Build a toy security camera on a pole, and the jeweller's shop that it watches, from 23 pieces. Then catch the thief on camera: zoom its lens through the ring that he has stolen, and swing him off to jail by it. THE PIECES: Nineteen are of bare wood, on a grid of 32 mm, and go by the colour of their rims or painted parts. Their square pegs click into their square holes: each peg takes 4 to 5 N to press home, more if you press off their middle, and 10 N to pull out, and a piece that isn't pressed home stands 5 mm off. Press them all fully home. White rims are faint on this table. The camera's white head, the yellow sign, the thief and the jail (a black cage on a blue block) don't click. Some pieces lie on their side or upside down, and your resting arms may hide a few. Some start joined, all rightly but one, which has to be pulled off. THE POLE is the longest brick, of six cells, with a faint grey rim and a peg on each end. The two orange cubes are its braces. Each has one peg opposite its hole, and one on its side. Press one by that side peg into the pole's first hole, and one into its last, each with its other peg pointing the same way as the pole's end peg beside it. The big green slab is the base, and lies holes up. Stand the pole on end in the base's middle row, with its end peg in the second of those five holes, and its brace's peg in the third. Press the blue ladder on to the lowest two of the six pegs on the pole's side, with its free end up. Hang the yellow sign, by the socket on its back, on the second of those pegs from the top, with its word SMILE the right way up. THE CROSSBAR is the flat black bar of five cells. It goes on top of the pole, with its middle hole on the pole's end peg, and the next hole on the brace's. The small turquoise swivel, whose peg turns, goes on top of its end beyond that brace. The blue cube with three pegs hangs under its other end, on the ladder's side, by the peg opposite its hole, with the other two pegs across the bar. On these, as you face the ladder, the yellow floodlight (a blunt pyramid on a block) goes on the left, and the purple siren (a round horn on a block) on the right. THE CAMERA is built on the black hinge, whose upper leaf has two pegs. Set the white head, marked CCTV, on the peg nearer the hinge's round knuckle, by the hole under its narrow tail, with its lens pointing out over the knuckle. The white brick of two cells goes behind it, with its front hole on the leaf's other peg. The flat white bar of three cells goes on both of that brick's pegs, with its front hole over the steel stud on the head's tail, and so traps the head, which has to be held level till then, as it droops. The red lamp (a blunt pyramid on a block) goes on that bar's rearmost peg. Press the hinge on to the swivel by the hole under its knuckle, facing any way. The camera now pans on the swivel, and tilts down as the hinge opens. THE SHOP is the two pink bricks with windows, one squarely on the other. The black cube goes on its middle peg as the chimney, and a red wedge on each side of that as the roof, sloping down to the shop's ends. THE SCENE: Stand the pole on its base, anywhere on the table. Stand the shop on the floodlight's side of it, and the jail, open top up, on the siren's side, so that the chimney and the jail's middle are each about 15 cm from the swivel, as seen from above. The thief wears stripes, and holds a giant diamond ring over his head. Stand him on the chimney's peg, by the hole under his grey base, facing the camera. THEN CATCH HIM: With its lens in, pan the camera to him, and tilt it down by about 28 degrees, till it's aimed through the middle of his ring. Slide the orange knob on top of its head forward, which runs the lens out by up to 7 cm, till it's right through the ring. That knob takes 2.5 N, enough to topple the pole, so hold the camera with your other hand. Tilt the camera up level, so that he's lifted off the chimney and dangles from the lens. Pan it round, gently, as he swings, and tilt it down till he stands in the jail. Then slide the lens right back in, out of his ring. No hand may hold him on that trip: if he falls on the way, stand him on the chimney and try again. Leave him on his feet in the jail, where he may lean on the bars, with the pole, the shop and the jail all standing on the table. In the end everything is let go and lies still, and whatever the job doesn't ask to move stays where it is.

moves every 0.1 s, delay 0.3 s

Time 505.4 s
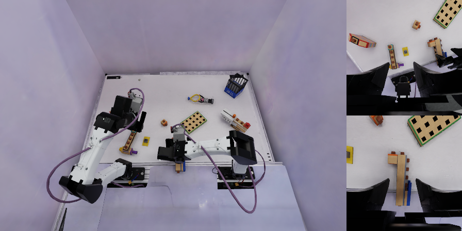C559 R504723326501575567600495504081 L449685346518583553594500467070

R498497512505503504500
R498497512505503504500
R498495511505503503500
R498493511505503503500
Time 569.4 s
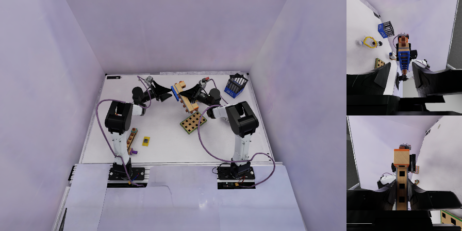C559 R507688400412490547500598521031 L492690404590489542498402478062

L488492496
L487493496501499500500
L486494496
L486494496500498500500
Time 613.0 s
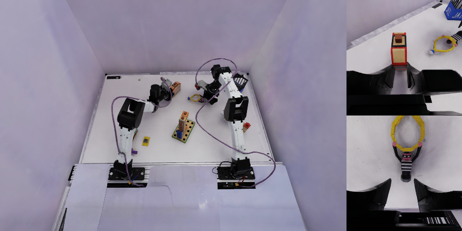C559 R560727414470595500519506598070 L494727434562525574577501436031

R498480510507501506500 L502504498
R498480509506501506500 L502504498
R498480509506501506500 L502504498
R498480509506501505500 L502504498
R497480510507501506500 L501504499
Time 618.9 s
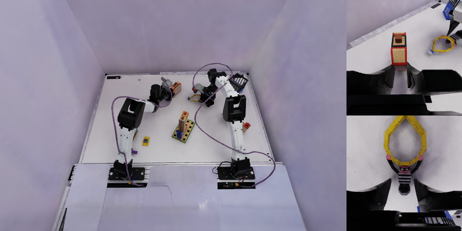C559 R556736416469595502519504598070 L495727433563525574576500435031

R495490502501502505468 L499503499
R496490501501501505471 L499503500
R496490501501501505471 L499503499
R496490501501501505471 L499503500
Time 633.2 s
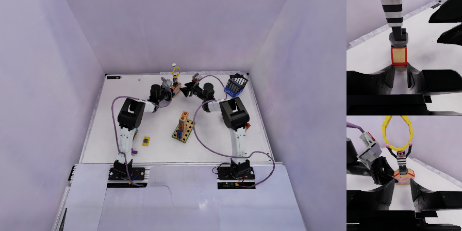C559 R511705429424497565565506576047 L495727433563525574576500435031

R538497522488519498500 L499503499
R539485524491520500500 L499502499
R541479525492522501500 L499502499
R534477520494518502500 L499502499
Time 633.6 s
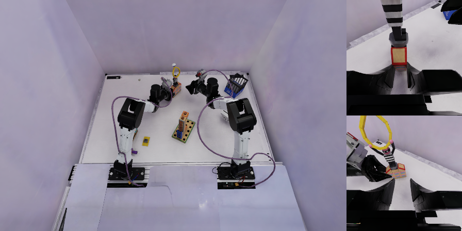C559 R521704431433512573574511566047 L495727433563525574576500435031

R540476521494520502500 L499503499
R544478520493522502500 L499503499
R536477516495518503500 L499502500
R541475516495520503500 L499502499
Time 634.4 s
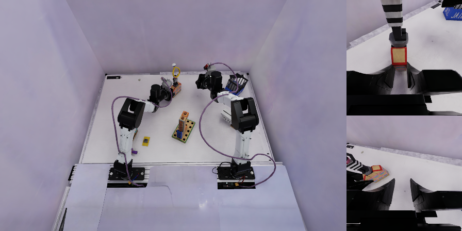C559 R541706442464531588593517532047 L495727433563525574576500435031

R539475507496519502500 L499503499
R545474506497521501500 L499502499
R549476503496523501500 L499503499
R542477502497520501500 L499503499
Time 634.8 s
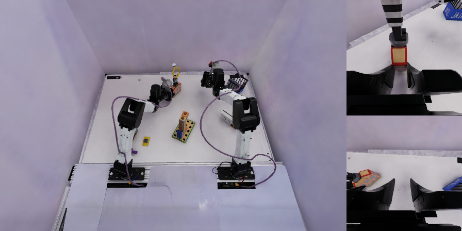C559 R551706444480539590597518514047 L495727433563525574576500435031

R546473501497521500500 L499502499
R550473498497523500500 L499503499
R542474498498520500500 L499503499
R546474495498522499500 L499503499
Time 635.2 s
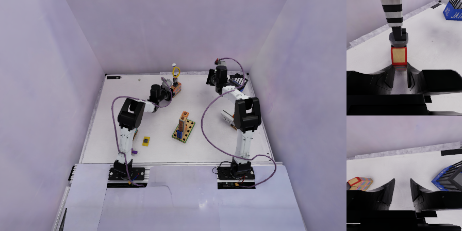C559 R562706445497545589599516496047 L495727433563525574576500435031

R549473492497523499500 L499503499
R542473493499520499500 L499503499
R546470491499521499500 L499502499
R549471488499523499500 L499502499
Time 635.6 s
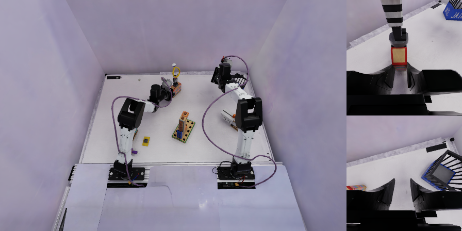C559 R573704445513550586597513478047 L495727433563525574576500435031

R540472490500519499500 L499503499
R544469488500521498500 L499503499
R546469484500522498500 L499503499
R539472486500519498500 L499503499
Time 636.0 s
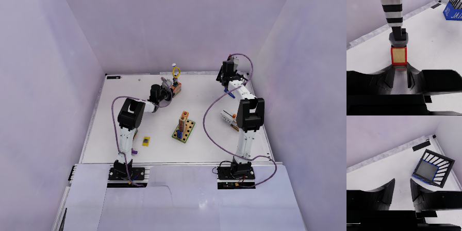C559 R584701443528553580592509462047 L495727433563525574576500435031

R542472483500520497500 L499503499
R544473479499521497500 L499503499
R546473476499523496500 L499503499
R547473474499523495500 L499503499
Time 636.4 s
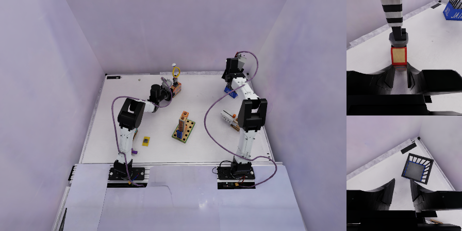C559 R593697440541553574585506448047 L495727433563525574576500435031

R537478478499518496500 L499502499
R532489483499515496500 L499503499
R528496489500512497500 L499503499
R526498493501511497500 L499503499
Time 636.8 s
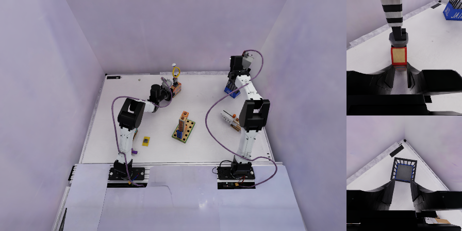C559 R603693436555554564576501435047 L495727433563525574576500435031

R523503496502509498500 L499503499
R520507498501508498500 L499502499
R516508499502506499500 L499502499
R515509500502505499500 L499503499
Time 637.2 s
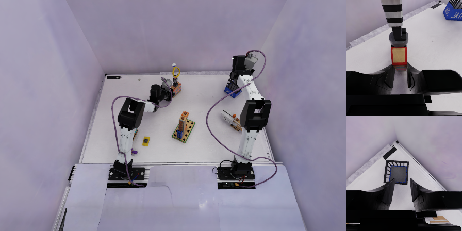C559 R609693433561553559571498429047 L495727433563525574576500435031

R514507499502505499500 L499503499
R514505500502505499500 L499503499
R514505501502505499500 L499502499
R514507501502504499500 L499502499
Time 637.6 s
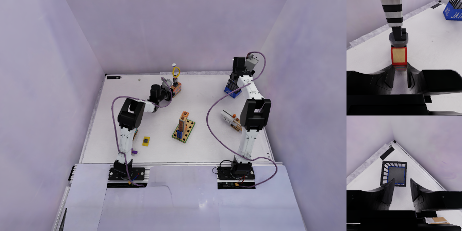C559 R611696433562553557569497428047 L495727433563525574576500435031

R513507500502504499500 L499503499
R512505498502504499500 L499503499
R511501499502504499500 L499503499
R510498499502504499500 L499503499
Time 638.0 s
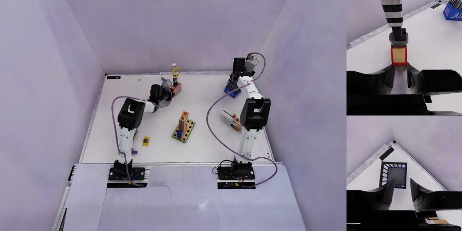C559 R612698434563553557569497427047 L495727433563525574576500435031

R510497499502504499500 L499503499
R510498499502504499500 L499503499
R510498499502504499500 L499502499
R510498499502504499500 L499503499
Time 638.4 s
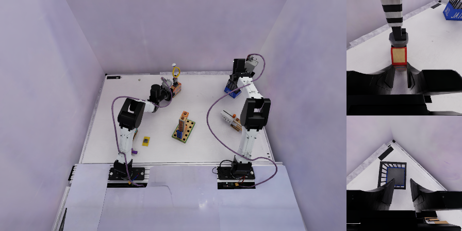C559 R612699434563553557568498427047 L495727433563525574576500435031

R510498498501504499500 L499503499
R510498498501504499500 L499503499
R509498498501504499500 L499503499
R508497498501503499500 L499502499
R508497499502503499500 L499503499
R508496499502503500500 L499503499
R508497499502503500500 L499503499
R507497498501503500500 L499503499
R507497498501503499500 L499502499
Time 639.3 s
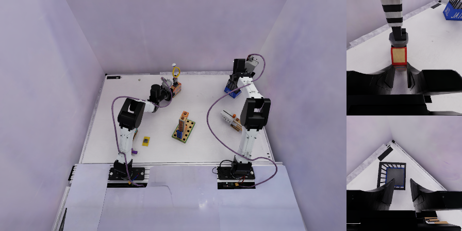C559 R613700434563553557568497427047 L495727433563525574576500435031

R506497498501503500500 L499502499
R506497498501503500500 L499503499
R506497498501503500500 L499503499
R506497498501503500500 L499503499
R506497498 L499502499
R506497498 L499502499
R505497499 L499503499
R503497499 L499502499
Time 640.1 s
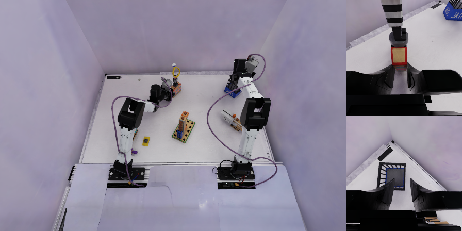C559 R613699434563553557568498427047 L495727433563525574576500435031

R500498500 L499503499
R499498500 L499503499
R499498500 L499503499
R504506505502499499500 L499503499
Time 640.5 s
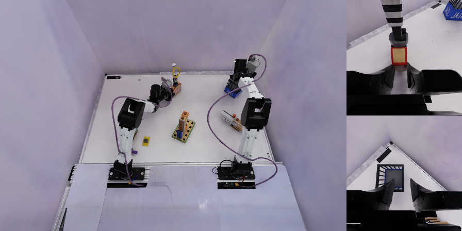C559 R615699434565552556566498425047 L495727433563525574576500435031

R509513509503499499500 L499503499
R509514509503499499500 L499502499
R510519510 L499502499
R507519510501498499500 L499503499
R505517510502497499500 L499502499
R502512508501497499500 L499503499
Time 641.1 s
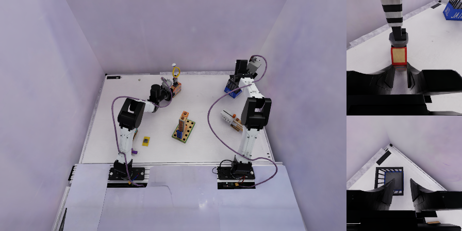C559 R618701435566550556564500423047 L495727433563525574576500435031

R501510507501496499500 L499503499
R501508508501496499500 L499503499
R501509508500496499500 L499502499
R501511507500496500500 L499503499
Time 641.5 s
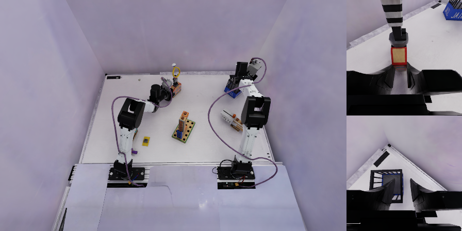C559 R620706437567549555563501423047 L495727433563525574576500435031

R501513506499496500500 L499502499
R501511507499496500500 L499503499
R499508506499495500500 L499503499
R497506506499495500500 L499503499
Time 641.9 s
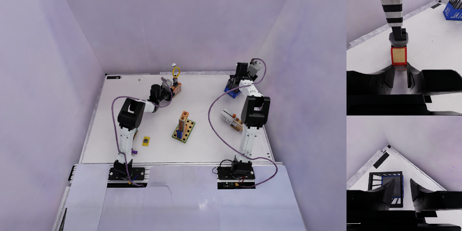C559 R621707438567548556563502422047 L495727433563525574576500435031

R495502505500495500500 L499503499
R495500506500495500500 L499503499
R495500505500495500500 L499502499
R494501505500495500500 L499503499
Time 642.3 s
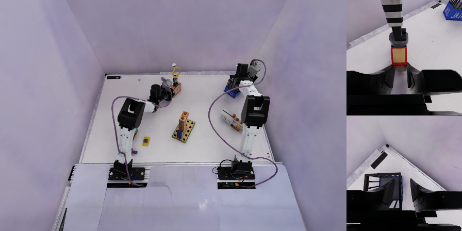C559 R623710438568549555563501422047 L495727433563525574576500435031

R494501505500495500500 L499503499
R494501505500495500500 L499503499
R495501504500495500500 L499503499
R494501504500495500500 L499503499
R495502503499496500500 L499503499
R495503502499496501500 L499502499
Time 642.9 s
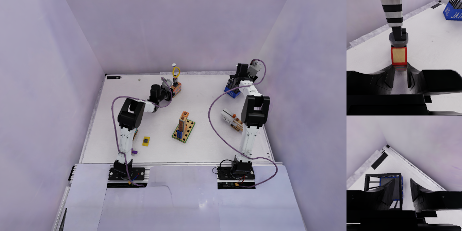C559 R623710439568548555563501422047 L495727433563525574576500435031

R495503502499496501500 L499503499
R495503502499496501500 L499503499
R496503502499497500500 L499502499
R496503501499497500500 L499503499
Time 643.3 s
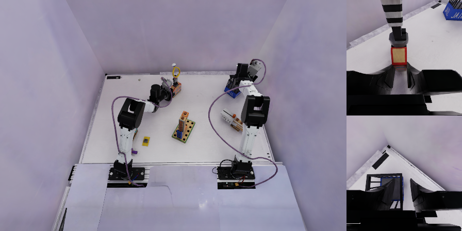C559 R623709439567548556563502423047 L495727433563525574576500435031

R496503501499497500500 L499503500
R496503501499497500500 L499503499
R496503501499497500500 L499503499
R496503501499497500500 L499503499
R496502501499497500500 L499503499
R497501501 L499503499
R497500501 L499503499
R498499501 L499503499
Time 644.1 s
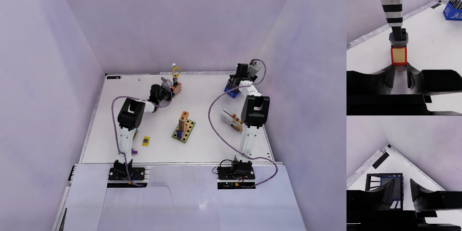C559 R622710439567548557565501424047 L495727433563525574576500435031

R498499501 L499503499
R498499501 L499503499
R498499501 L499503499
R498498501500499501460 L499503499
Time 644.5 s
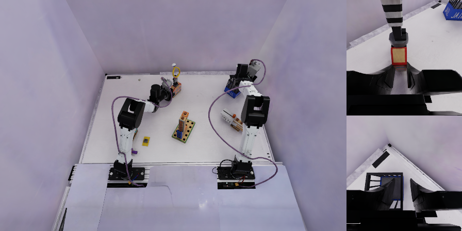C559 R622710439566549558565501424047 L495727433563525574576500435031

R498499501500499501460 L499502499
R498499501500500500467 L499503499
R499498501500500500494 L499503499
R499498500500500500495 L499503499
R500498500500500500495 L499502500
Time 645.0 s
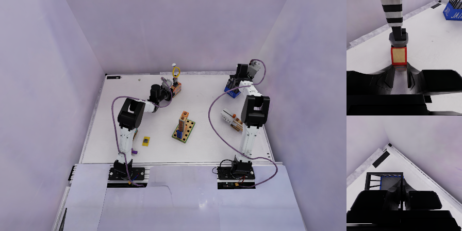C559 R622711439565549558566501425006 L495727433563525574576500435031

L499502499
L499502499
R499498500 L499503499
R499498500 L499502499
L499503499
L499503499
L499503499
L499502500
L499503499
L499503499
L499502499
R500486502 L499494500
R500473503 L499485500
R499452502 L499472497499499500490
R499436502 L499459493
R492438492502499500495 L499455486500497500490
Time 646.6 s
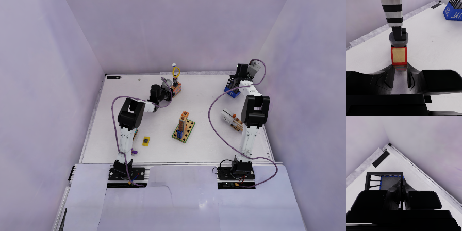C559 R622710439565550557566500425006 L495727433563525574576500435031

R486446482501498500495 L498452483502496499490
R481455472499497500495 L497449482505495498490
R481458476501497500495 L495449491508495496490
R477454473504496500495 L493448494511494496490
